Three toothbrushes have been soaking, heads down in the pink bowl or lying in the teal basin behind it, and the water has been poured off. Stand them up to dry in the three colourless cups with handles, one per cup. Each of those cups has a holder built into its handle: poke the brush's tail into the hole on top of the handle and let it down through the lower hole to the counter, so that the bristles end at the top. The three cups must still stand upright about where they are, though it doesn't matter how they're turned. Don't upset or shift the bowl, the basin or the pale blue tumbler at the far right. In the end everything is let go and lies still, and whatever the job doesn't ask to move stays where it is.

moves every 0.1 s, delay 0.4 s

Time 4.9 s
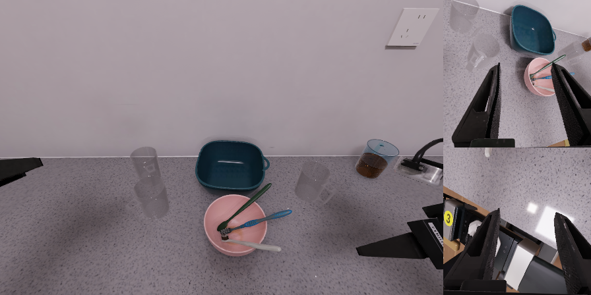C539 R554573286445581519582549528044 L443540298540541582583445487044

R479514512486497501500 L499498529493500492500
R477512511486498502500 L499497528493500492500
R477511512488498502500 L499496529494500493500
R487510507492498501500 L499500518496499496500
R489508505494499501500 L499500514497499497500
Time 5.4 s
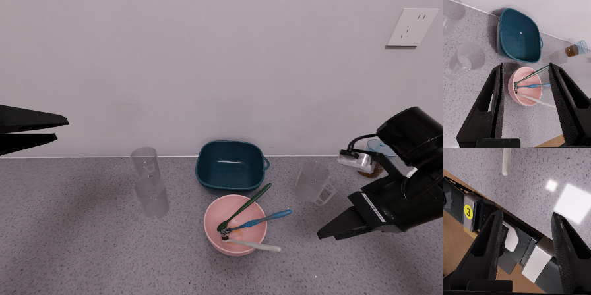C539 R544578291441581498579558521044 L444537311548545576574433493044

R488508504494499501500 L499499512497500496500
R487507504495499502500 L499499514497500496500
R489508503495499501500 L498502512496500497500
R492506503496499501500 L499501509497500497500
R493504503497500501500 L499500507
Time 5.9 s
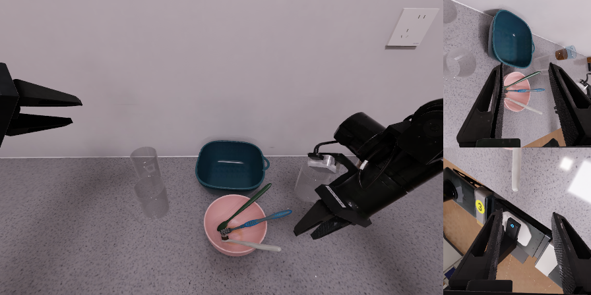C539 R536581294440578485577562515044 L445535321552545573569427496044

R494505502497500501500 L499500507498499498500
R493505501 L499500507498499498500
R493505501498500501500 L499501508498500498500
R495503501 L500502505
R497501502 L499502503
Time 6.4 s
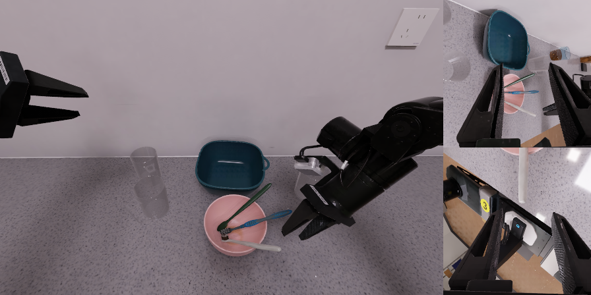C539 R533584295439577480576564512044 L445535325553546571566425500044

R498500502
R499500502
hold
R499500502
hold
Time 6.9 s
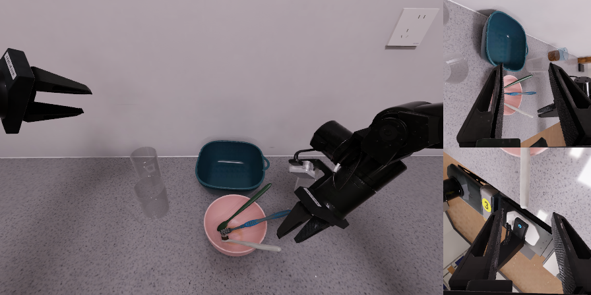C539 R531585295439576478576564511044 L445535327554546570565424500044

hold
hold
hold
R497505499500500499500
R494511497500501498500
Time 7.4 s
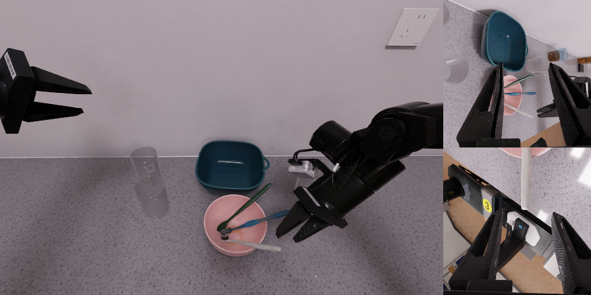C539 R531585295438576478576565511044 L445535327554546570564424501044

R489515495
R489516494499500498500
R490514495
R492512496
R494510496
R495509496
R495508496
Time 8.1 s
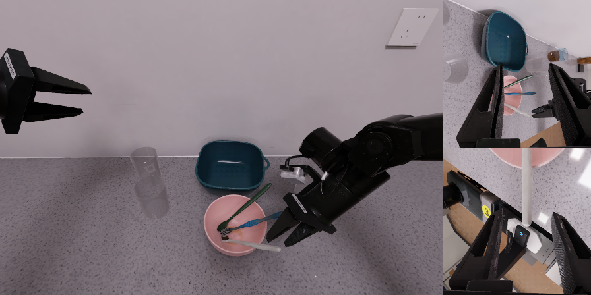C539 R527591295439577480577563509044 L445535327554546570564424501044

R497505497
R497505497500499499481
R496506498500500499481
R496506497500500499488
R498505497500499499474
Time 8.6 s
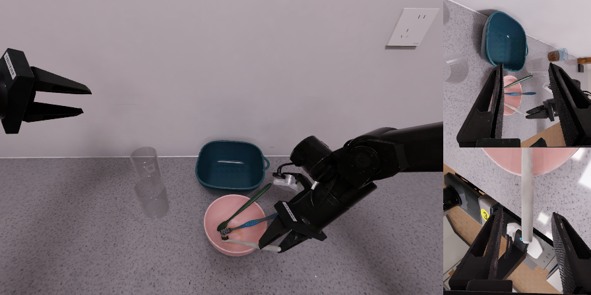C539 R524594294439577479577563509044 L445535327554546570564424501044

R500502498500499499475
R500501499500499500488
R500501499500500500491
R501502499500500500491
R501501499500500500491
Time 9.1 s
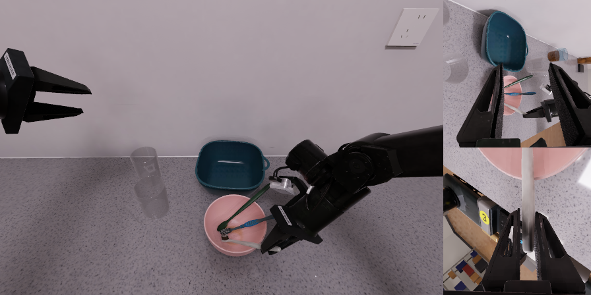C539 R523596293440577479577563509010 L445535327554546570564424501044

hold
hold
hold
hold
R501495500 L502500500499500499500
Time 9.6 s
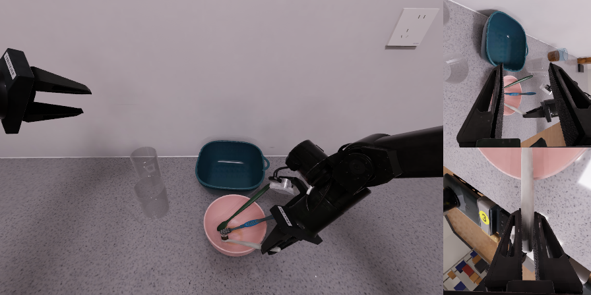C539 R523596293439577480577563510010 L445535327554546570564424501044

R502491499 L504500500498500498500
R504479497 L508500499496501497500
R505470497 L512499499495502496500
R505461499 L517499499494503495500
R504459499503500502491 L520499498493503494500
R498464503506499504491 L522499498492504494500
R493468507508499506491 L522499498492504494500
R484474511512499509491 L518499499494503495500
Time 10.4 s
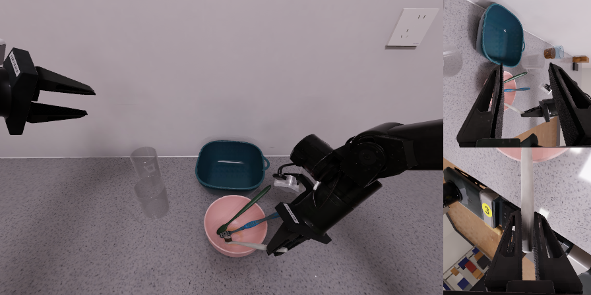C539 R525588291441577477578562508010 L448536327557549566560420507044

R478478513515498511491 L516499499495503496500
R474479514516498512491 L512499499497502497500
R474481513515498512491 L509499500498501498500
R474481513516497513491 L504499500
R474481513516497513491 L502499500
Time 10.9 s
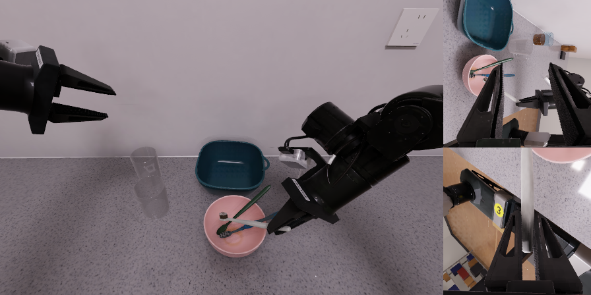C539 R520575295433574488571567520010 L456536325565551557552416515044

R475481513515498512491
R474481513515498512491
R474481513516498512491
R474482513515498512491
R475483513515498512491
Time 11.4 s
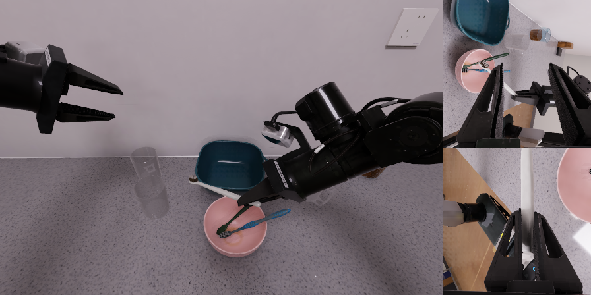C539 R508567303420560504556572540010 L458536325566551555551416517044

R474485513515498512491
R475486512514498511491
R478488511512498509491
R484491509509498507491
R486491507508498506491
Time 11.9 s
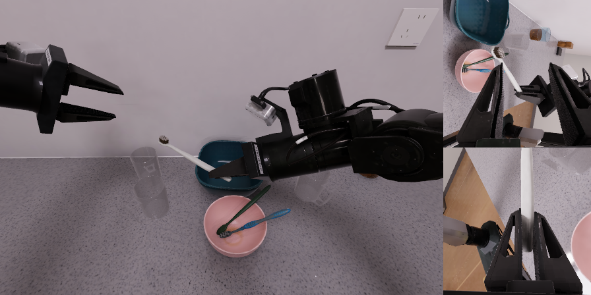C539 R496557310409539515540568562010 L459536325566551555551416516044

R488491506508499505491
R489491504507499505491
R491493503505499504491
R492494503504499504491
R494495503504499503491
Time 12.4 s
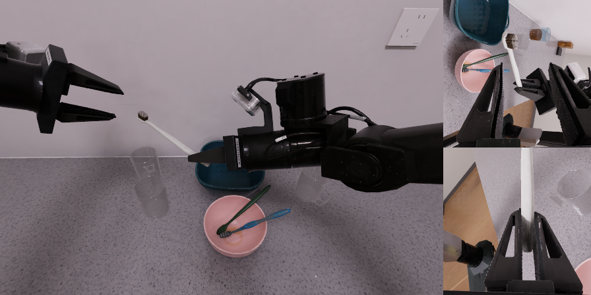C539 R488554314405526518531561573010 L459536325566551555551416516044

R495495502504499503491
R494493502504499503491
R494493502504499503491
R495495501503499502491
R498497500
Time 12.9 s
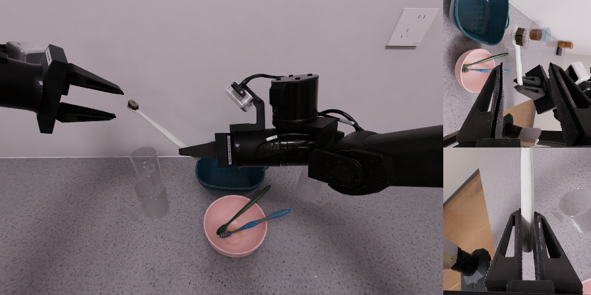C539 R485552316404520519528558577010 L459536325566551555551416516044

R499497499
R499496499
R499496499
R499496499
R499497500
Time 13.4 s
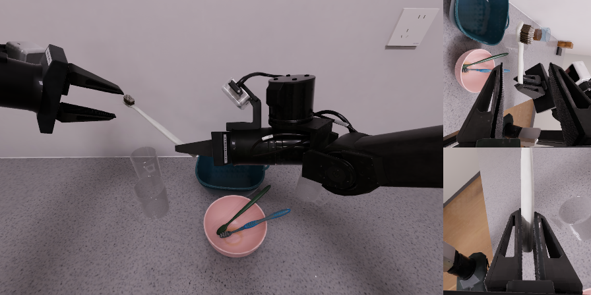C539 R484551317404518519526556578010 L459536325566551555551416516044

R500498500
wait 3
L505505503
L509509507
L512512508
L511513508
L509511506498499499500
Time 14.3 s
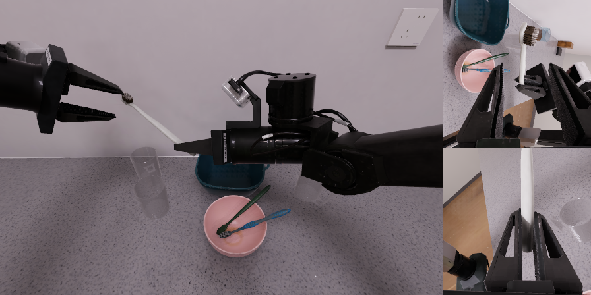C539 R484550317403517519525556579010 L459535326566550555551415516044

L507509504
L506507504
L504506503
L504506503500500500481
L504506504500500500481
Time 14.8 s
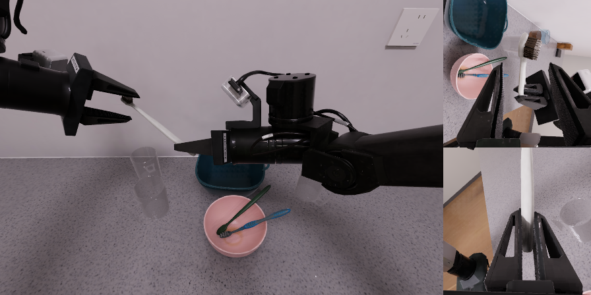C539 R484550317403517519525556579010 L464539329566550556550415517044

L505507504499500500489
L503505503
L501503501499500500475
L500502500499500500475
L500502500500500500488
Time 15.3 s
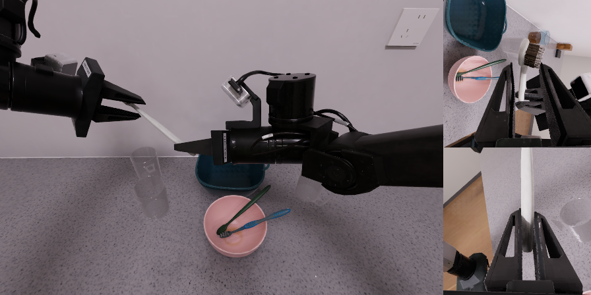C539 R484550317403517519525556579010 L466541331567550556550415516026

L500501501500500500495
L500501501500500500495
L500501500500500500495
R500500500499500500533
R500500500499500500533
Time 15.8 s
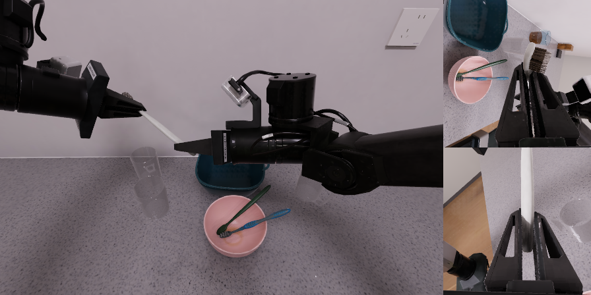C539 R484550317403517519525556579010 L466542331567550555550415516006

R500500500500500500525
R500500500500500500507
hold
hold
hold
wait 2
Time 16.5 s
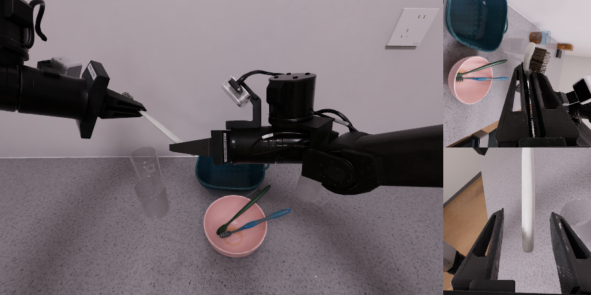C539 R484550317403517519525556579042 L466542331567550555550415516006

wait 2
R505499499 L498499499
R510498498 L496498498500500501495
R519499497502499497500 L494499500502500504495
R526499497504499495500 L493500502505501507495
R527504498506497491500 L492503507508501509495
R525509498508494488500 L492506510509501511495
R523513499508493486500 L492509511509501512495
R522513500508493485500 L493510512509501513495
R521514500508493485500 L494511512509501513495
